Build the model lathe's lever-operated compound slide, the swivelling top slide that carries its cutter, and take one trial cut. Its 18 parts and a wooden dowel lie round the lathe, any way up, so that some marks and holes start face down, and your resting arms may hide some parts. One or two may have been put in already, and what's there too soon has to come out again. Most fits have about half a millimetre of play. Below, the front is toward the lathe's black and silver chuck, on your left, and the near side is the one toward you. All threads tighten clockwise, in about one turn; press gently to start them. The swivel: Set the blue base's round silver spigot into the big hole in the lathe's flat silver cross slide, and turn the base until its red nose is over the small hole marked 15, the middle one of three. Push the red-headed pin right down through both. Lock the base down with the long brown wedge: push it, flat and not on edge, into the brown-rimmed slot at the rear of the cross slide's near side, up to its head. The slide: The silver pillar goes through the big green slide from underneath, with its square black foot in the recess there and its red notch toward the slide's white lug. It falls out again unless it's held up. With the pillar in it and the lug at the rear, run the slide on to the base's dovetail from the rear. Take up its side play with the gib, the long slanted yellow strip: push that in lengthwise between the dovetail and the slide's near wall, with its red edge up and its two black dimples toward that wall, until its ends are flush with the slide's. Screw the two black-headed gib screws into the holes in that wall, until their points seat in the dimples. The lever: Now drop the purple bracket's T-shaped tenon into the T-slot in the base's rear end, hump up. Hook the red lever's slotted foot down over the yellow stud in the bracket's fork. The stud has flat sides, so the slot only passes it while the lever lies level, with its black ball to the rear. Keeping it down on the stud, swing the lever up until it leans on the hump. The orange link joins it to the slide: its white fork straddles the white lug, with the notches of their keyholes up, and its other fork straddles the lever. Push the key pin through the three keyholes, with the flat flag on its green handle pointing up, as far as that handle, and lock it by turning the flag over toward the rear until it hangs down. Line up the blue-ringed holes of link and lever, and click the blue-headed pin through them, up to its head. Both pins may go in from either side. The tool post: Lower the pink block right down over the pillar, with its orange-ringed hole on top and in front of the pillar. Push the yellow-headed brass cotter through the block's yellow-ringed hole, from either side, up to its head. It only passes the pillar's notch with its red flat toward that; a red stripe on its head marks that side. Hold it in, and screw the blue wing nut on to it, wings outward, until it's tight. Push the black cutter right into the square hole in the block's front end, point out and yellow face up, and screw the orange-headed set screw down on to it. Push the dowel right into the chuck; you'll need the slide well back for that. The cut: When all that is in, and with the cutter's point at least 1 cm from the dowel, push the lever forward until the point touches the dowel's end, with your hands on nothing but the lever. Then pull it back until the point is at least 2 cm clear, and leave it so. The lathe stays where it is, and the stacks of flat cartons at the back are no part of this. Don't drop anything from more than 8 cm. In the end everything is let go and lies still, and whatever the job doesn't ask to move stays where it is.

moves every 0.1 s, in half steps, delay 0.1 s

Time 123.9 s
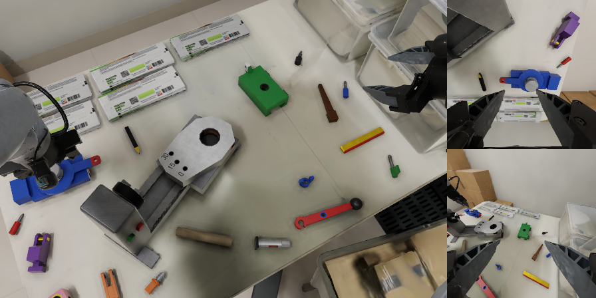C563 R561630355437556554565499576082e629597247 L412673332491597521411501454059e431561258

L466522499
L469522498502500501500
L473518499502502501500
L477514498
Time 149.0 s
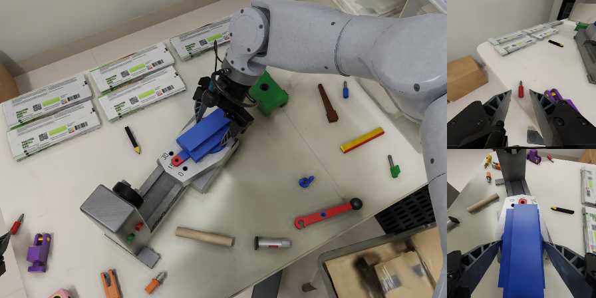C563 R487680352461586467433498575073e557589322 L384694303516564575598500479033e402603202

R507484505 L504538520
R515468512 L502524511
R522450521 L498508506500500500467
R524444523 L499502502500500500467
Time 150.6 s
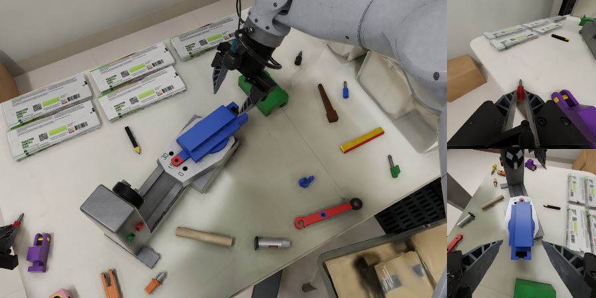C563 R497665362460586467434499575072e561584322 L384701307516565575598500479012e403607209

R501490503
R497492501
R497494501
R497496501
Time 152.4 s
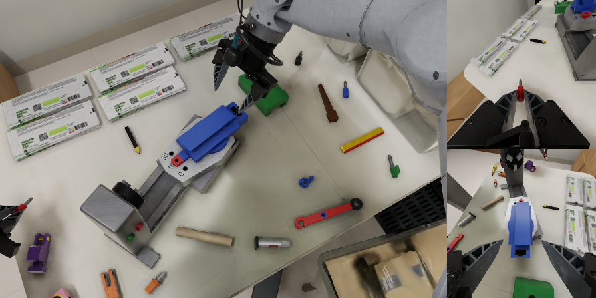C563 R497664363460585467434498575072e561584322 L396682311518574564585521451012e400595204

L540458514496526524490
L542460513493528525490
L543460517495528526490
L550460522496530524490
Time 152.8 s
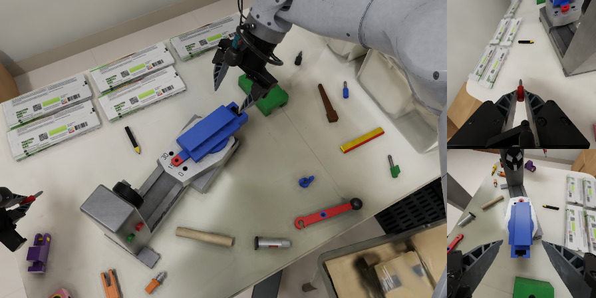C563 R497664363460585467434498575072e561584322 L403674313515581557569533435012e400591205

L552462520494530523490
L552462522494530523490
L555466524495530526490
L555468524495528526490
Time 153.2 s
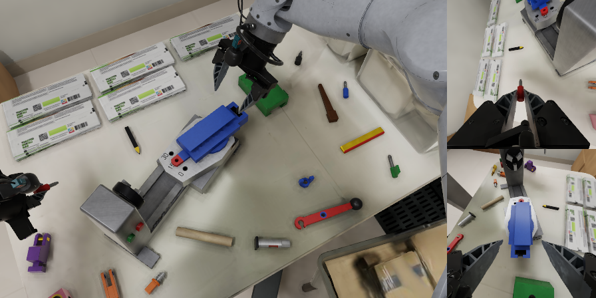C563 R497664363460585467434498575072e561584322 L412667316512586550548540422012e400587211

L559472520494530523490
L556474522493530525490
L558478522493530525490
L562480524493530525490
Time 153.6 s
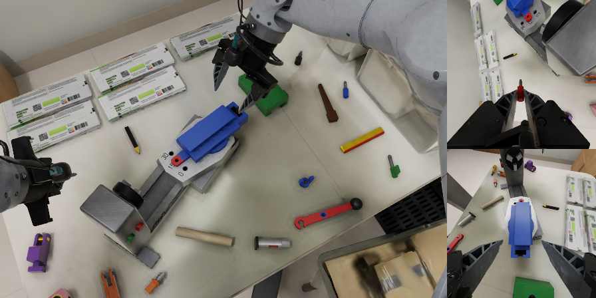C563 R497664363460585467434498575072e561584322 L422662320505590544523542412012e402582220

L560484523495530526490e523460561
L562488524495530526490e527460562
L558492522493530525490
L560496521493530525490
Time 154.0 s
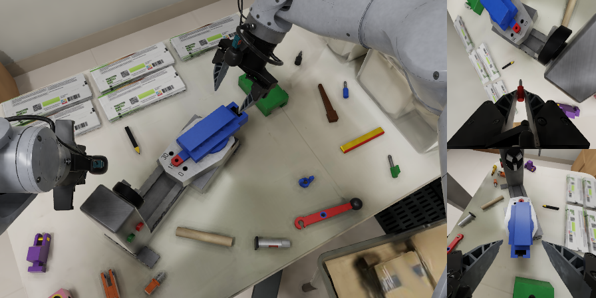C563 R497664363460585467434498575072e561584322 L433659324497592540498540408012e406575231

L560502523493530525490
L560506521493530525490
L558510522493530525490
L559514520493530525490
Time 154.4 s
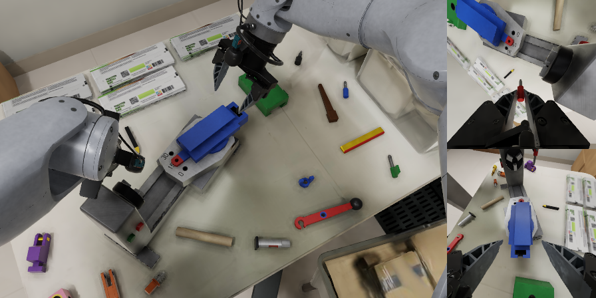C563 R497664363460585467434498575072e561584322 L445659328488592536473532409012e414571244

L559516520493530527490
L559518520493532527490
L558518522493530525490
L557520520493530525490
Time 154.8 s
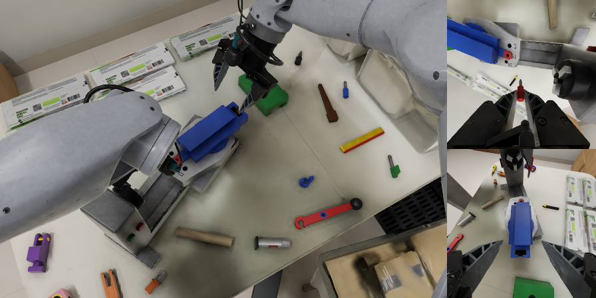C563 R497664363460585467434498575072e561584322 L455662333478591535449520416012e426568257

L555520519494528523490
L548520515495524521490e566494540
L538516511495520515490e555494530
L526514509496514511490
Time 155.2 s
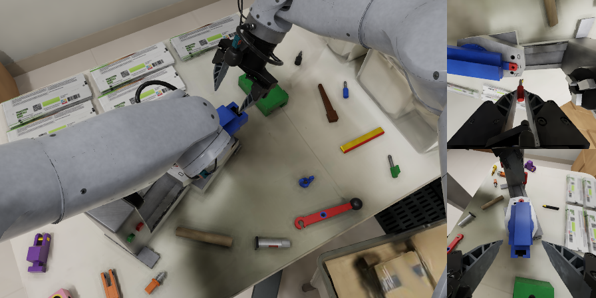C563 R497664363460585467434498575072e561584322 L465666336471589536433508426012e438568265

L518516508499510508490
L518518504498508506490
L515516501498506506490
L512512502499506504490
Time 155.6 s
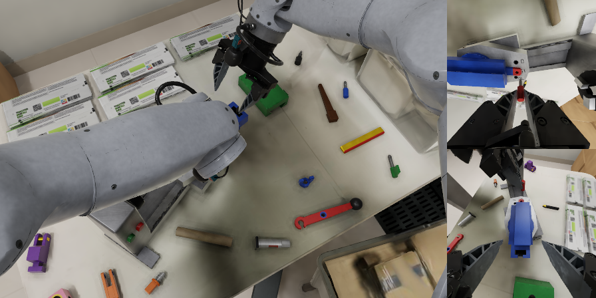C563 R497664363460585467434498575072e561584322 L468669337468588536429503430012e444569268

L510512501499506504490
L509510503499504504490
L512510502499504504490
L510510501499506504490
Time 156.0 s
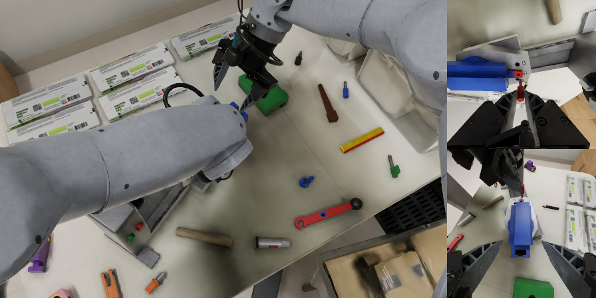C563 R497664363460585467434498575072e561584322 L469670338467587537427501432012e446570270

L508510501
L506506500
L504504499
L504502499
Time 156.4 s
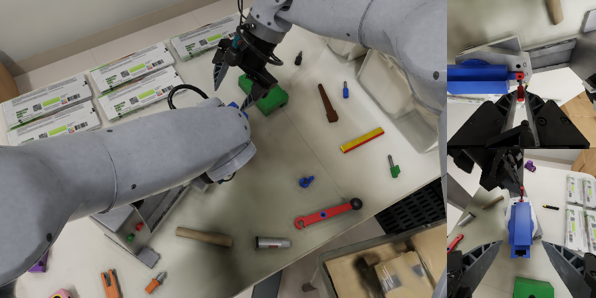C563 R497664363460585467434498575072e561584322 L470671338466587537426499433012e448571270

L504502499
L504502499
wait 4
L500504500
L500508500499500502490
L498510499
L498510499
L498508499
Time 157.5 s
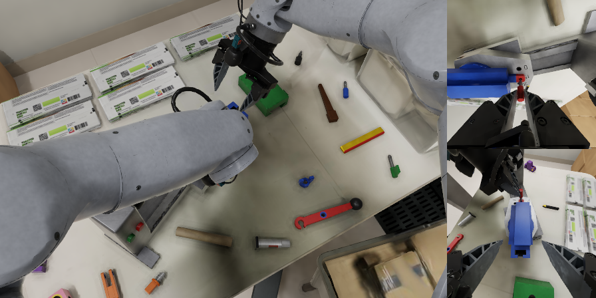C563 R497664363460585467434498575072e561584322 L471673338466587537425499434012e448572271

L499506502
L500506500
L499506497
L499502497
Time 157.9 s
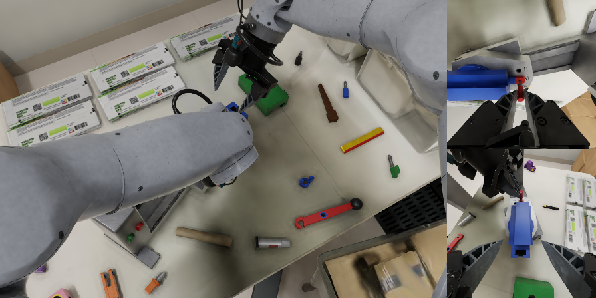C563 R497664363460585467434498575072e561584322 L471674338466586537425499434012e449572271

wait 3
L498500499
L499500504
L499504504
L499512502
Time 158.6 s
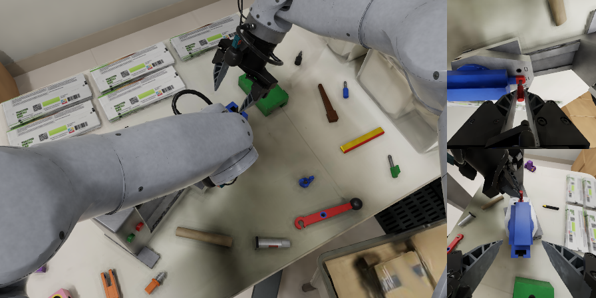C563 R497664363460585467434498575072e561584322 L471675338466586537425499434012e449573271

L500516500
L500514500
L500508500
L500508500
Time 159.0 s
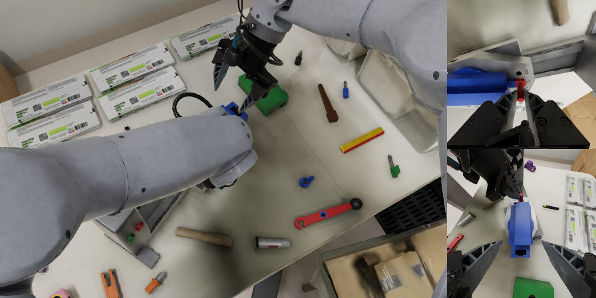C563 R497664363460585467434498575072e561584322 L471677338466586537425499434012e449574272

L500510500
L500510500
L501508498
L501506496
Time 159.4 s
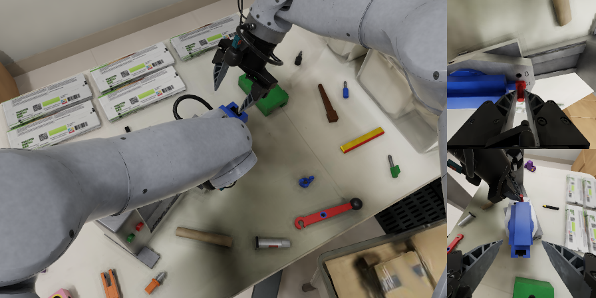C563 R497664363460585467434498575072e561584322 L471679338466586537425499433012e449575272

L501504496
L501504496
L501504496
L501504496
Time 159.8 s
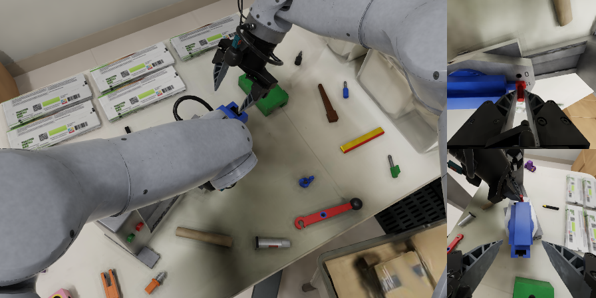C563 R497664363460585467434498575072e562584322 L471679338465586537425499433012e449575272

L501504496
L501504498
L501504498
L501504498
L501504498
L501504498
L501504498
L501504498
L501504498
R516506503498516499469 L501502498499502502514
R533510507497532497469 L501500498499502502512
R550512509496538492482 L500500500500500500509
R550512509496538492500 L499496504
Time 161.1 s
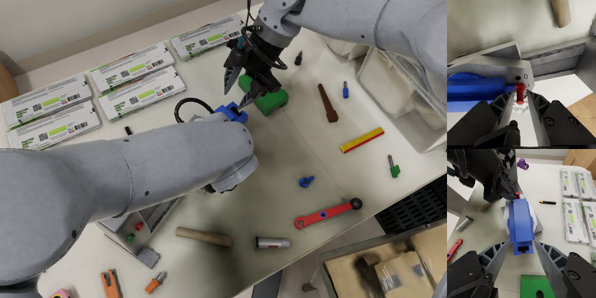C563 R501665364457586472446501584043e568582321 L471679338465586537425498434022e450575272

R548512508498538495500 L506478496
R548512508498538493500 L515458488
R549512506496538492500 L522454484503494491500
R546512508498538495500 L524460481506490483500
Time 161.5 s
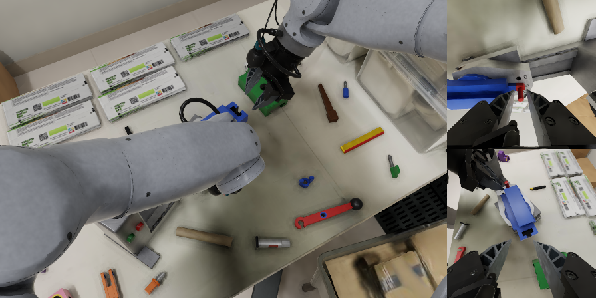C563 R510668365455588482471505596042e579580319 L474676335466587537425498434022e449573271

R548514508498538495500 L517476481509484474500
R549514506496538492500 L519490483509482467500
R546512508496538492500 L514502484509480467500
R546512508498538495500 L514506484509480467500
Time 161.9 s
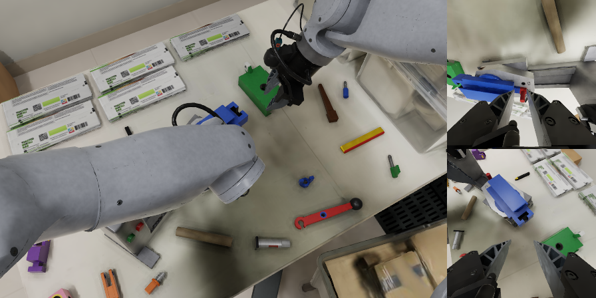C563 R519670367456589493499507600042e589580315 L480673330479590539433516428022e441572268

R547514506498538495500 L515510482508480465500
R547514504496538492500 L512512483508478465500
R547514506498538493500 L512512483508478465500
R544512507498538495500 L512512483507480467500
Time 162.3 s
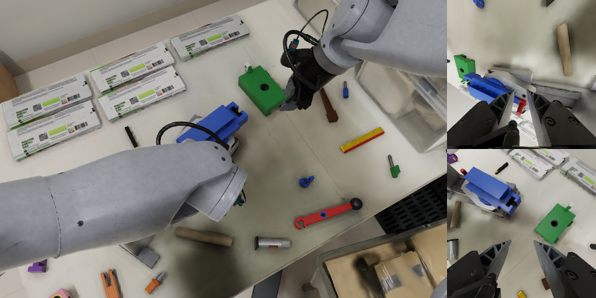C563 R528673369460592504528508596042e597581311 L485676327496590543449535422022e431580263

R544512507498538495500 L510514484507480467500e453544465
R544512507498538493500 L510516484507478467500
R545516503496538492500 L508516484509478467500
R545516503496538494500 L510516484507480467500
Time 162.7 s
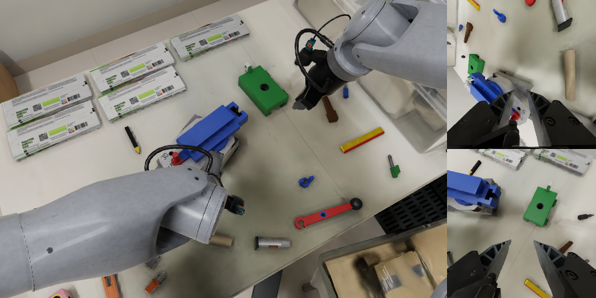C563 R537676371467593513554508584042e603583307 L490679323512586549469550419022e422590256

R545518505496538494500 L508518482506478466500
R547518506496536492500 L507518486507478467500
R545518503496536492500 L508520484507478467500
R545516503496538492500 L508520484507478467500
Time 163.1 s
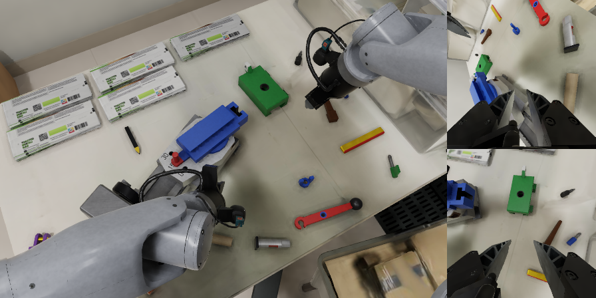C563 R546678373475595519576507565042e606585304 L494682320525578557494560420022e416603247

R545518503496538492500 L507520481507480467500
R545518505498536493500 L507520481507480467500e489546447
R543520504498536493500 L504522482505480468500e494542451
R539518503496532492500e494492504 L501522484505482474500
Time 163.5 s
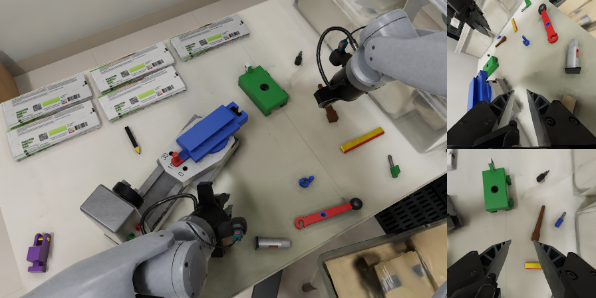C563 R555682374486596523591504541042e607586303 L499685316536566565519563425022e413614237

R527514503498522495500e494490506 L495518490502486482500
R518512508499512496500 L493512495502490488500
R513514506501508498500 L489508502503490491500
R516518503499508496500 L490508499501492492500
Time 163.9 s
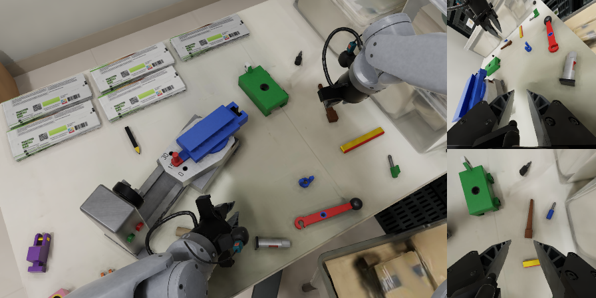C563 R560684375491597523596502528042e606585303 L502687314540559570533562429022e413621231

R515518499499508497500 L487508500502492494500
R510514501 L486506504502492494500
R511514500499504497500 L487506502501494496500
R511514500499506497500 L484504503501494496500
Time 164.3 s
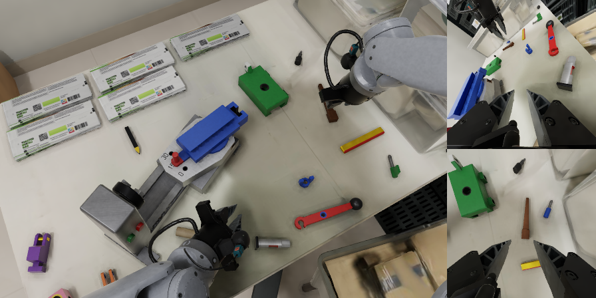C563 R562687375493597523597502523042e606586304 L503689313541556572539560430022e414623228

R511512500499504497500 L487506502501494496500
R511512500499504497500 L484506503501494496500
R506510500 L484504503
R504506499 L481504506
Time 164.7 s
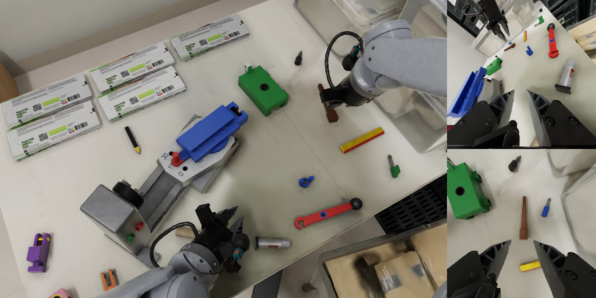C563 R563688375494597523598501520042e605586305 L503689312542554573543559432022e414625227

R504504499 L483502507
R504504499 L483502507
R504504499 L485502507
R505504498 L485500507
R505504498 L485500505
L485500505
L485500505
L485500505
L485500505
L488500504
L492502504
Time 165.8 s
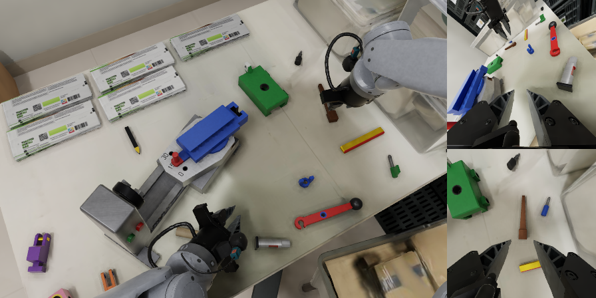C563 R563689375495597523598501520042e605586305 L502689312541554573543559432022e414624227

L495500502
hold
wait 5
R499518504
R498534506
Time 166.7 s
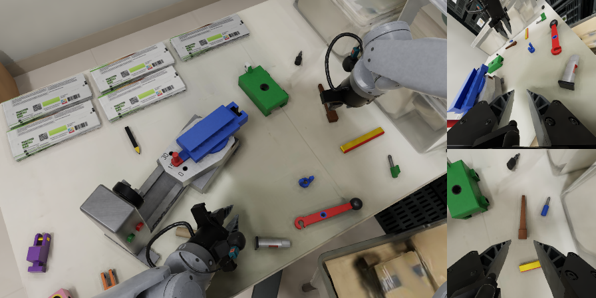C563 R563690376495597523598501520042e605586305 L501689313540554574543559432022e414624226

R497528501
R497524501
R497524503
R499526502
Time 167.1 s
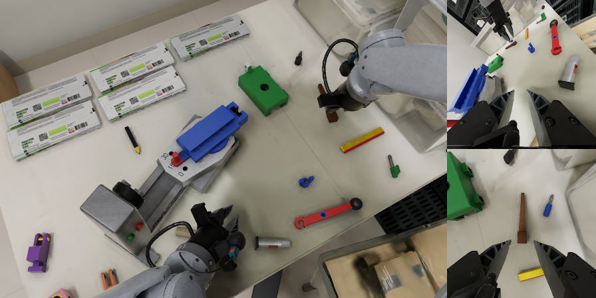C563 R563695376495597523598501520042e602587307 L501689313540554574543559432022e414624226

R499522502
R497516501
R497512501
R497508501
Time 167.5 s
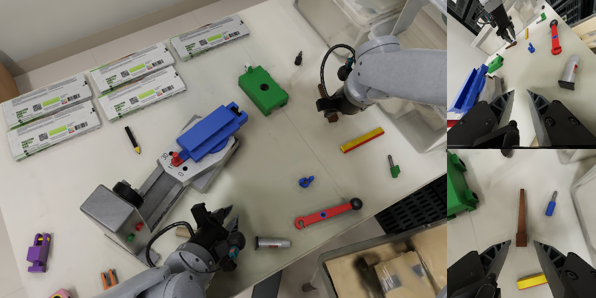C563 R563699377495597523598500520042e600589309 L501689313540554574543559432022e414624226

R497508501
R496510501
R497512501
R497510501
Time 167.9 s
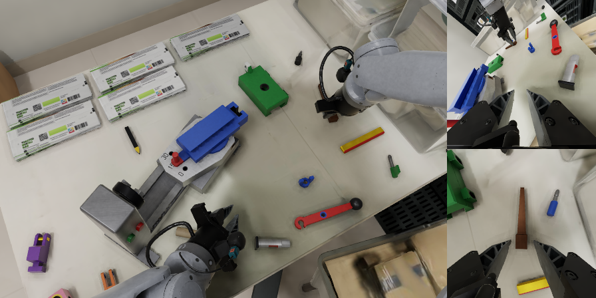C563 R563701377495597523598500520042e599589310 L501689313540554574543559432022e414624226

R498504499500500500460
R496500499500500500460
R498500499500500500473
R496500499500500500479
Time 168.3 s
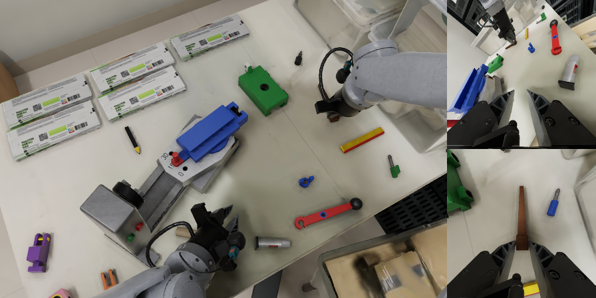C563 R564702377496597523598500520021e598590310 L501689313540554574543559432022e414624226

R496500501500500500479
R494500500500498500479
R494500498
R496500499
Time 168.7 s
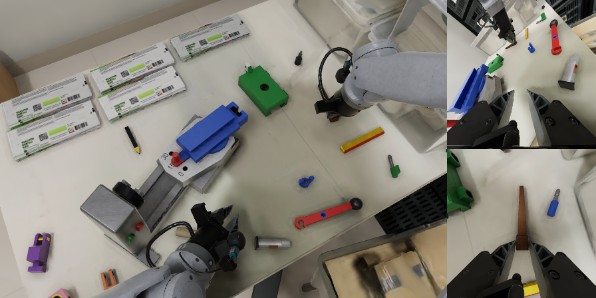C563 R563702377496597523598499520021e598589310 L501689313540554574543559432022e414624226

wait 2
R496500499
R496500499
hold
R497478497
R497454497
R479442482501490503490
R460440463503478503490
R451458451502472505490
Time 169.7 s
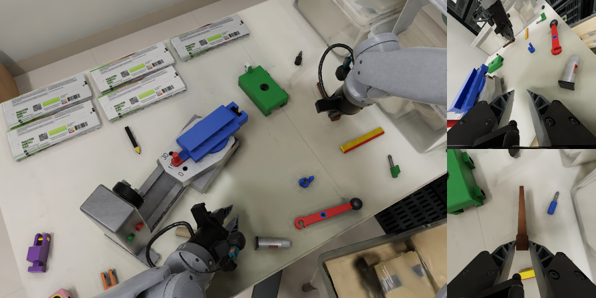C563 R561695373495597522596499526021e602587307 L501689313540554574543559432022e414624226

R450474449502472505490
R458484451501476503490
R458488449501476503490
R455492446501474503490
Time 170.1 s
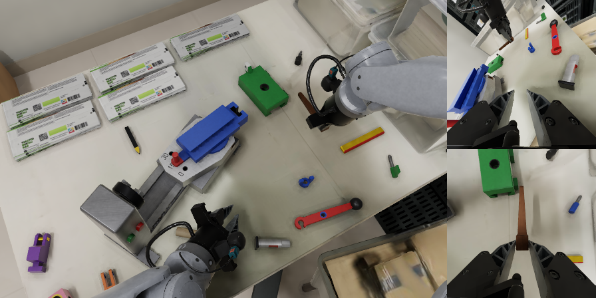C563 R552690363489597522589500545021e607586303 L501689313540554574543559432022e414624226

R456494449501476503490
R456494449502474501490
R453494446502472501490
R456494449499474502490
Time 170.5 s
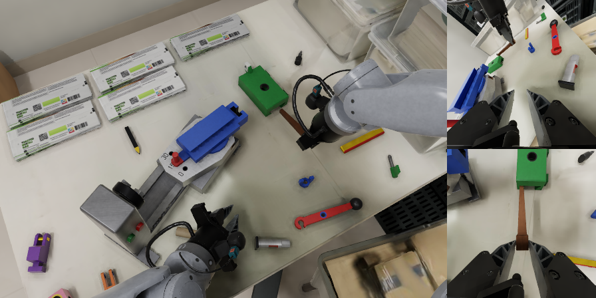C563 R543689352485597520579499561021e609586301 L501689313540554574543559432022e414624226

R456494449499474502490
R456494451501474503490
R459494454501478503490
R474496472502486501490
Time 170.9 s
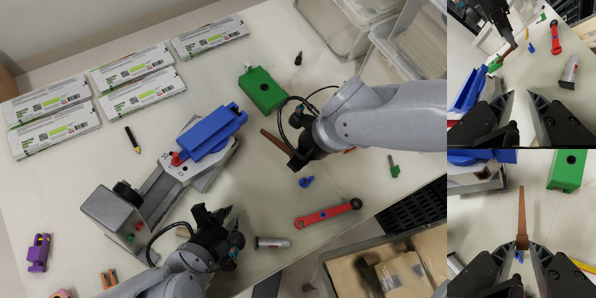C563 R535688342481597517567500575021e608586302 L501689313540554574543559432022e414624226

R474498483502488501490
R470498488500490500490
R471498486500490500490
R476498490502492501490
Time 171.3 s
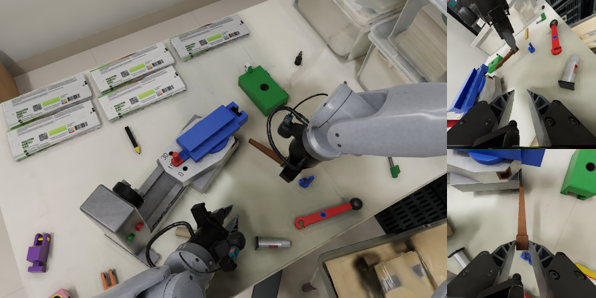C563 R530688338479597516560500580021e606585304 L501689313540554574543559432022e414624226

R481496493502494501490
R482496496
R484496497501496503490
R486496497499496502490
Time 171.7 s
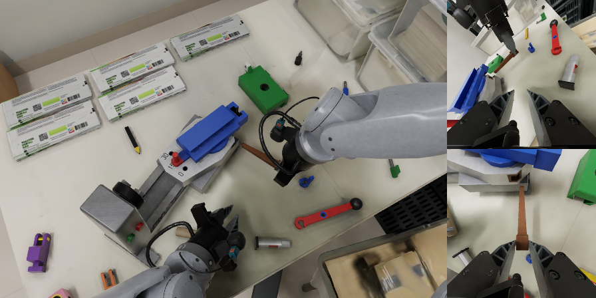C563 R526688336479597515557500582021e604585306 L501689313540554574543559432022e414624226

R488498498500496500490e488490509
R486498497
R490496499502498501490
R493496502
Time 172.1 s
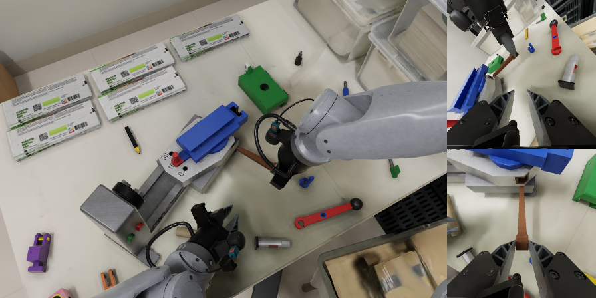C563 R524688335478597514555500583021e602584307 L501689313540554574543559432022e414624226

R497496503
R497496503
R499496504
R499498504
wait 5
R495496502502502501490
R492494506501506503490
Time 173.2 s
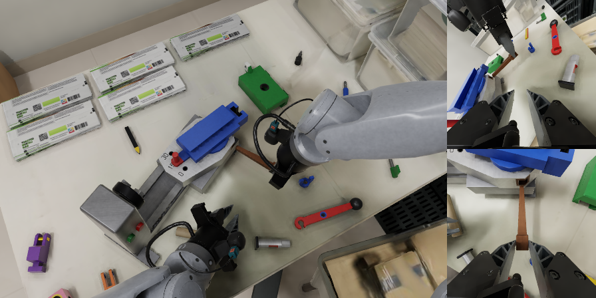C563 R524688335478596515555499583021e602584307 L501689313540554574543559432022e414624226

R493496502
R495498502
R494498504
R492498504
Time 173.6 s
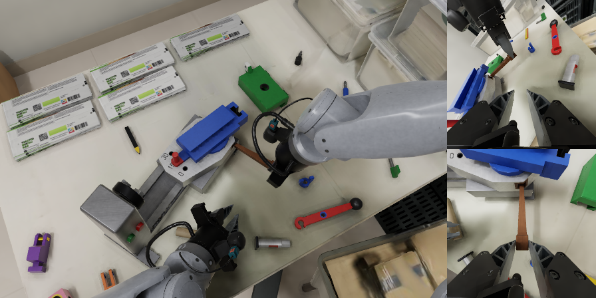C563 R523687336477596516557500582021e602584307 L501689313540554574543559432022e414624226

R494500504
R494500504
R494498504
R494498504
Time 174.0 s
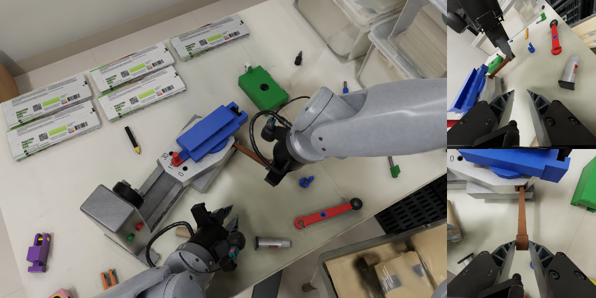C563 R522687336477596516557500582021e600583308 L501689313540554574543559432022e414624226

R497498503
R497498503
R497498503
R497498501
R497498501
R497498501
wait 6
R483498513
R467498522
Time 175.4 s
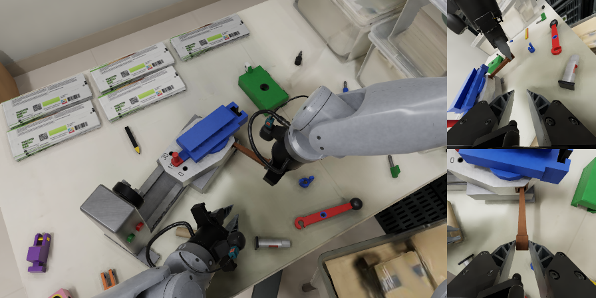C563 R521687337477596516557500582021e599583309 L501689313540554574543559432022e414624226

R459500526
R459502526
R459502528
R464502525
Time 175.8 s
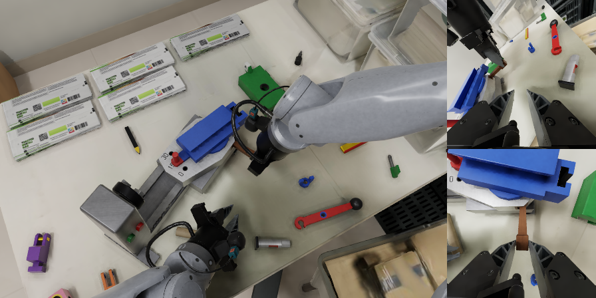C563 R513687342477596515557500582021e592583314 L501689313540554574543559432022e414624226

R475502517
R480502514
R483500513
R485500514
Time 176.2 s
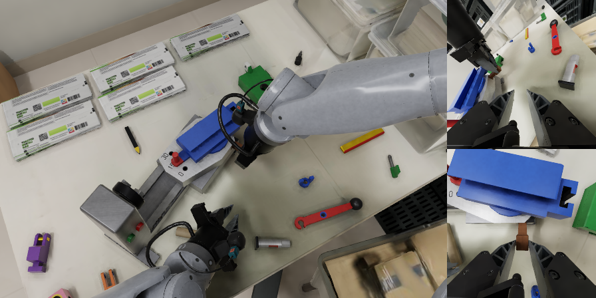C563 R508687345477596516557500582021e586582317 L501689313540554574543559432022e414624226

R487502512
R490502509
R495500507
R495500507
